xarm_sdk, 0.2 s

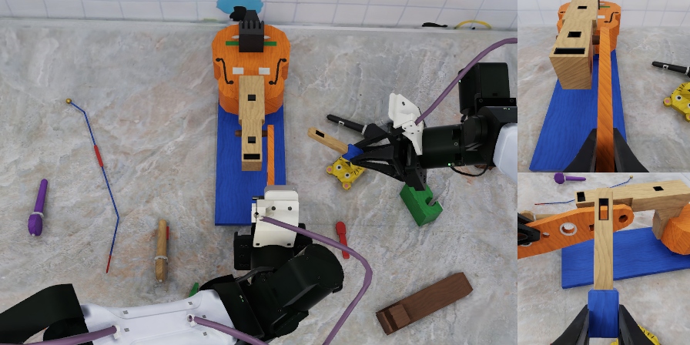R 404 -152 137, 15 87 -47, 99 -17 0, 19. L 332 -24 109, 94 1 -34, 1 -100 1, 9. Camera 1 8 841, 47 -2 -88, 1 -100 2
right.set_servo_cartesian([404.1, -151.7, 136.7, 180.0, -61.7, 80.4])
right.set_gripper_position(171)
left.set_servo_cartesian([331.5, -23.6, 108.7, 178.2, -70.0, 2.2])
left.set_gripper_position(84)

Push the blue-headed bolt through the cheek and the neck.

right.set_servo_cartesian([404.1, -151.7, 136.8, 179.8, -61.7, 80.5])
right.set_gripper_position(0)
left.set_servo_cartesian([331.1, -21.6, 108.2, 179.9, -70.0, 0.9])
left.set_gripper_position(0)
